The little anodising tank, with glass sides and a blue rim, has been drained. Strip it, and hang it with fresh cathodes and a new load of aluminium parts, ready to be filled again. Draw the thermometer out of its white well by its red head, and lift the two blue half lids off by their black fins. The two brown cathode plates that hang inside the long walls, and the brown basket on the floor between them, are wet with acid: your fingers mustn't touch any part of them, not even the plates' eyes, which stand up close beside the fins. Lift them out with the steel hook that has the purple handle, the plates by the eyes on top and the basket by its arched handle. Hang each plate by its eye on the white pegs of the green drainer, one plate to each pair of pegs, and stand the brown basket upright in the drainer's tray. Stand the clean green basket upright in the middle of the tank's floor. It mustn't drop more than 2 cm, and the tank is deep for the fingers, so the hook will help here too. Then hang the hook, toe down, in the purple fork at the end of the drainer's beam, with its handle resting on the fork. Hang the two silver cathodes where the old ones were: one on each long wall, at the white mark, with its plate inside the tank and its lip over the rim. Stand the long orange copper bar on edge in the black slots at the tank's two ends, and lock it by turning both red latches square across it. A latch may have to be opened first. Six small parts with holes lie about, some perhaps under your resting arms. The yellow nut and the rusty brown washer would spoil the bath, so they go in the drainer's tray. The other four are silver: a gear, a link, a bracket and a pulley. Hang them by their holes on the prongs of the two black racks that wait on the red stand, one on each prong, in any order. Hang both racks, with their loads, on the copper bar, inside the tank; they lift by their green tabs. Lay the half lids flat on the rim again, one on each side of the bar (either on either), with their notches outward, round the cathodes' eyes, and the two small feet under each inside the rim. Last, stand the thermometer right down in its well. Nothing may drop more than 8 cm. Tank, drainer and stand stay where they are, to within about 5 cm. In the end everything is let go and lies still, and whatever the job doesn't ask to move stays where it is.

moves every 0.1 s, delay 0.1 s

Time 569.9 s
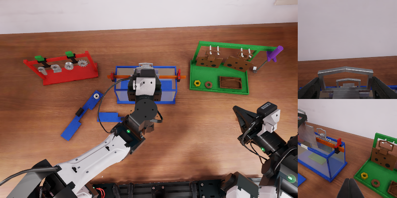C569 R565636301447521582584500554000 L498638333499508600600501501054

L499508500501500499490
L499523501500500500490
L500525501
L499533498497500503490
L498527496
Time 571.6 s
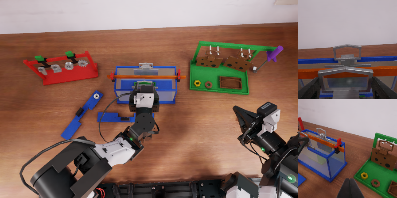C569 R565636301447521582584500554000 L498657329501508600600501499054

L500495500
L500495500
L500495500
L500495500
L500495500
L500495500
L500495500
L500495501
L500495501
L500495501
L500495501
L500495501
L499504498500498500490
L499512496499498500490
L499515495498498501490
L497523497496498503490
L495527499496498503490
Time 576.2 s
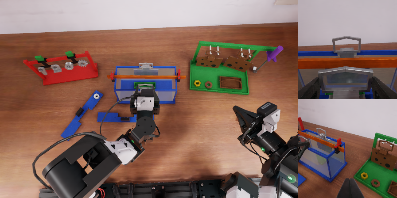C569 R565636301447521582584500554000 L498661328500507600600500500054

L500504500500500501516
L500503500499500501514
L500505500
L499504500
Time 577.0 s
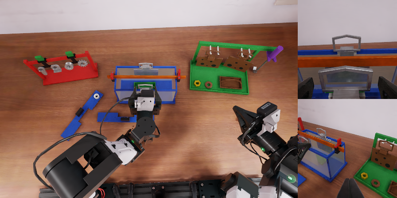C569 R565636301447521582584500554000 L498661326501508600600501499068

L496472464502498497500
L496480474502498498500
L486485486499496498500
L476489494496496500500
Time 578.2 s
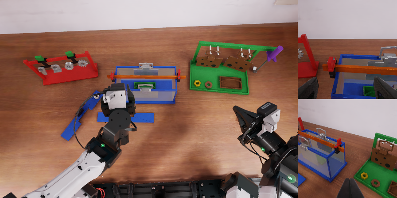C569 R565636301447521582584500554000 L473649324490523597599500510059

L478478518497503497495
L470475521497501498500
L482474517500502498500
L483477517499503498495
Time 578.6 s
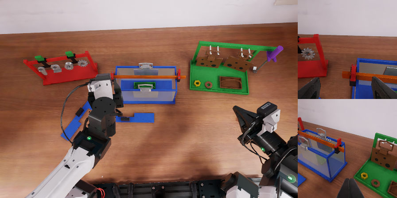C569 R565636301447521582584500554000 L463647329488530595599499513054

L476482518496502499495
L468482522495501499500
L481483518498503500500
L482485518497503500500
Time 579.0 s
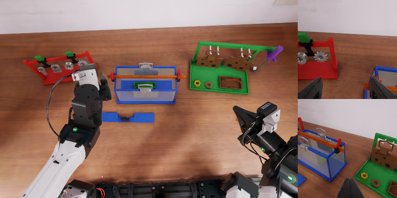C569 R565636301447521582584500554000 L453645334486537592599498516050

L476486519495503500500
L467482523494501500500
L479482518498502500500
L480483518498503500500
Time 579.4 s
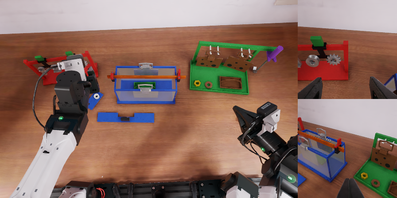C569 R565636301447521582584500554000 L443644338484545588598499518050

L474486519495502501500
L465485523494500501500
L477485519
L481489521499502501500
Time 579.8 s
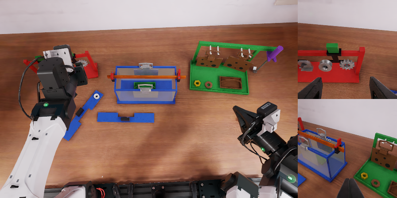C569 R565636301447521582584500554000 L433643343482552584598500521050

L482495523498502501500
L478498524497501501500
L484497518
L490495517
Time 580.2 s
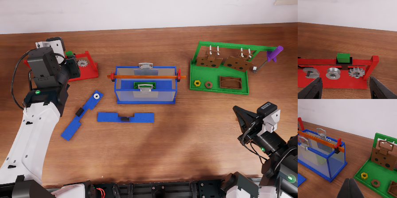C569 R565636301447521582584500554000 L427645348482555581598500521050

L494495518502503501500
L494497518503502501500
L495494514503502501500
L497494508
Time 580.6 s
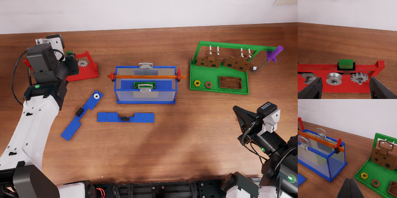C569 R565636301447521582584500554000 L427648352483556581598500520050

L498493505502501501500
L498496503501501500500
L499500501500501500500
L500502500499501500500
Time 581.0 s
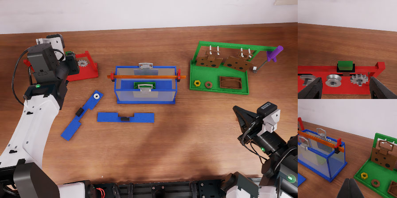C569 R565636301447521582584500554000 L427647352484555582598500520050

L500503499
L500503500
L500503500
L500503500
L500503499
L500503499
L500503500
L500503500
L500503500
L500503500
L500503500
L500503500
L500503499
L499503499
L499502499
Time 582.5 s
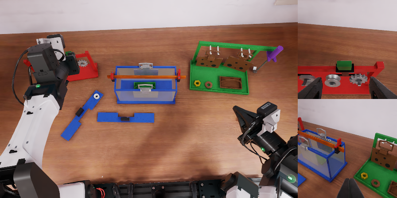C569 R565636301447521582584500554000 L427647352484555582598500519050

L496500508501500501500
L492498517503500502500
L490504523503501502500
L490504525503501502500
L492501523504501501500
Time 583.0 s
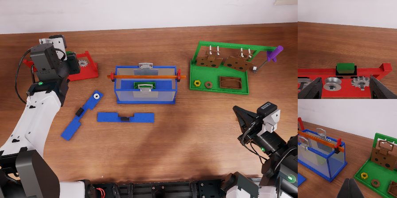C569 R565636301447521582584500554000 L425654356484557581598501518050

L495493517504500501500
L495491516504500501500
L495489517505500501500
L495491517505500501500
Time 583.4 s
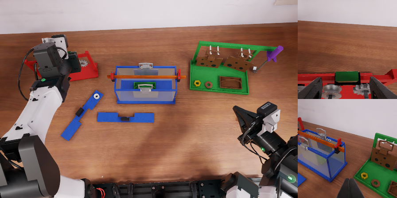C569 R565636301447521582584500554000 L424657360485557581598501518050

L496491513504500501500
L497490509503500501500
L498488507504499501500
L499489505503499500500
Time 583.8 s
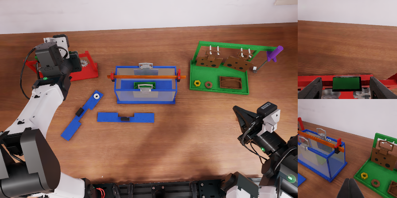C569 R565636301447521582584500554000 L424659361485557581598501518050

L500492503
L500494502
L500494502
L500495502
L500496501
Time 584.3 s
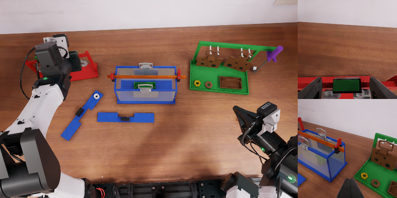C569 R565636301447521582584500554000 L424658361485557581598501518050

L500496501
L500496501
L500496501
L500496501
L500497501
L501496501
L501497501
L500497501
L500497501
L500497501
L500497501
L501497501500499500460
L500497500500499500460
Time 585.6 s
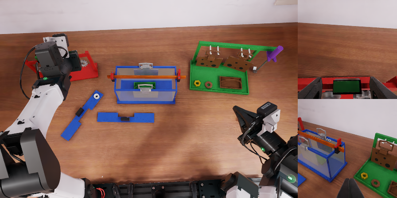C569 R565636301447521582584500554000 L424658361485556581598501518028

L499497500500499500473
L499497500500499500480
L499497500500499500480
L499497500500499500480
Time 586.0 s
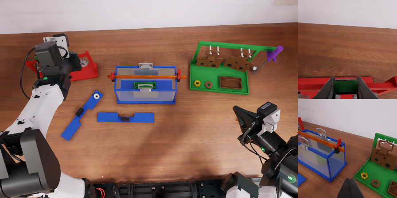C569 R565636301447521582584500554000 L424658361486556582599500517021

L498479501503499500490
L498461503506498501490
L498452503506498501490
L498445503508498501490
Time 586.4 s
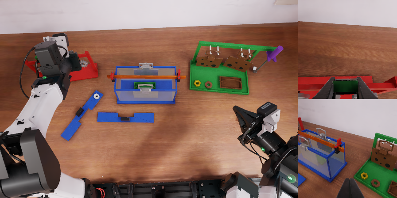C569 R565636301447521582584500554000 L424657361486558580598500518021

L498436500509498502490
L498431498509498502490
L499429491509499502490
L501428484509499502490
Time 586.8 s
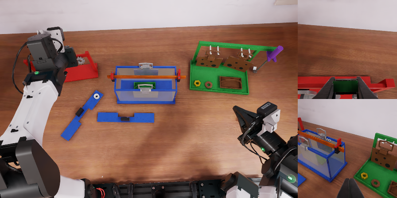C569 R565636301447521582584500554000 L424647359485558580598500519021

L508441475506499501490
L515453470505500501490
L513465478505500501490
L528462485506501501490
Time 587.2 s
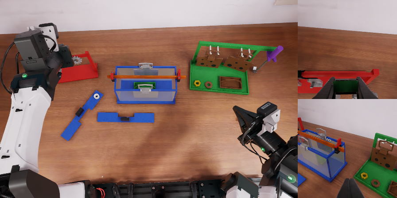C569 R565636301447521582584500554000 L428634351485556581598500518021

L542463488504501500490
L549464490504502500490
L544458493507501500490
L533457493508498500490
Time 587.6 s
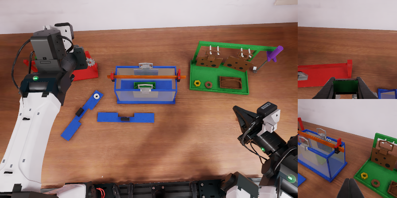C569 R565636301447521582584500554000 L444632348490560580599500512021

L533463493506498500490
L535469494504498499490
L535472496504498499490
L535473497504498499490
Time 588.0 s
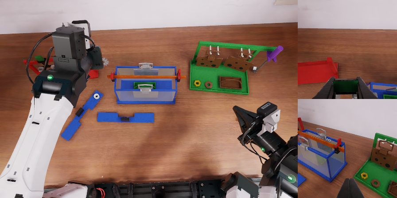C569 R565636301447521582584500554000 L457627346492560579600500509021

L536477498503498500490
L535481498502498500490
L536481498502498500490
L536479497503498499490
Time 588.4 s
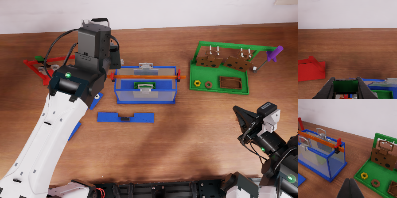C569 R565636301447521582584500554000 L471624344494562578600501507021

L535478497504498499490
L536479497503498499490
L537481497503498499490
L537482497503499498490
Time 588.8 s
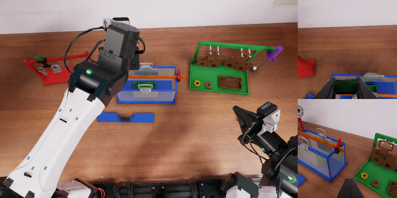C569 R565636301447521582584500554000 L485622342496563578600501504021

L537486496503499498490
L538488496503498498490
L538490496503498499490
L538494497503498499490
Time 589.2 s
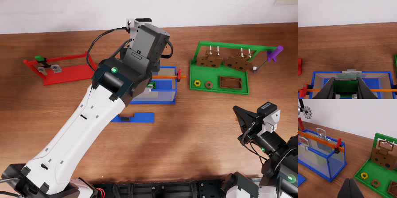C569 R565636301447521582584500554000 L500622340499564577600501501021

L536497497503498499490
L529497498503498499490
L519504498502498499490
L510508500502497500490
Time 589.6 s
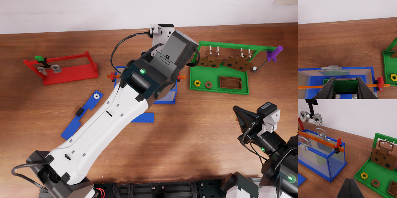C569 R565636301447521582584500554000 L511625338500565576600501499021

L506511500502497500490
L505517499
L503515499500499503490
L498504497502499501490
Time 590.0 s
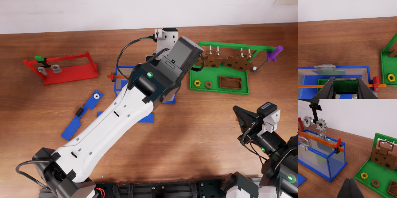C569 R565636301447521582584500554000 L513629338500565576600500500021

L495495496505499498490
L495496496504499499490
L495491496503499499490
L497488498503499499490
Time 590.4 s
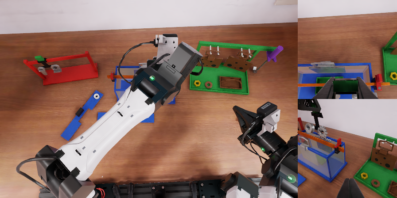C569 R565636301447521582584500554000 L513633338500565576600501500022

L499490499503500499490
L499491500
L499491500
L498492499
L498492498
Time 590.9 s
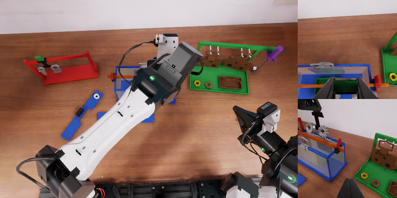C569 R565636301447521582584500554000 L513633339500564576600500500022

L498493498
L498492499
L498492499
L498492499
L498492499
L498492499
L498492499
L498492499
L497492498
L497493498
L498492498
L498492499
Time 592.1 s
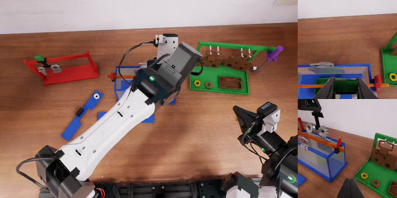C569 R565636301447521582584500554000 L513633339500564577600500500022

L498492499
L498503498502500501490
L498513498
L497524497502500502490
L497529497502500502490
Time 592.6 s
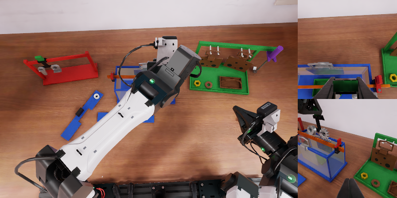C569 R565636301447521582584500554000 L513638339501563577600499500022

L495529499502499503490
L494527501501499503490
L495525502500499503490
L497525503498500503490
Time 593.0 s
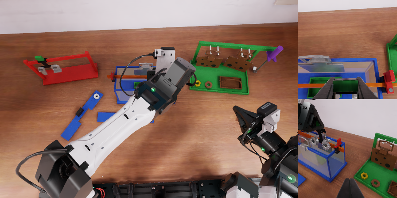C569 R565636301447521582584500554000 L513649339500563578600500500022

L499526503497500504490
L500527503497500503490
L500530503497500503490
L499526502497500503490
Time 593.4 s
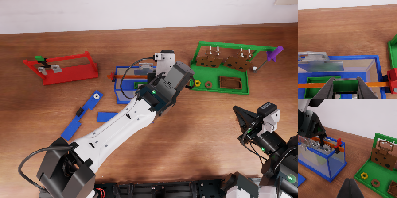C569 R565636301447521582584500554000 L513653339500563578600500500022

L499510501499500501490
L500496500501500499490
L500494501
L499495500
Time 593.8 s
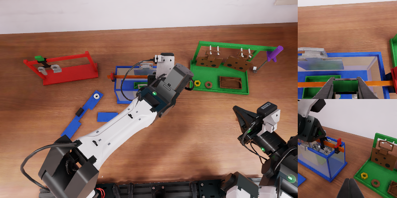C569 R565636301447521582584500554000 L513655339500563578600500500022

L500495500
L500495500
L499495501
L499495501
L500495500
L499495500
L500495501
L500495500
L499495500
L499495501
L499495501
L499507505499500501490
L499516508498500502490
L499519509498500503490
L497526506497499503490
L497528502496499503490
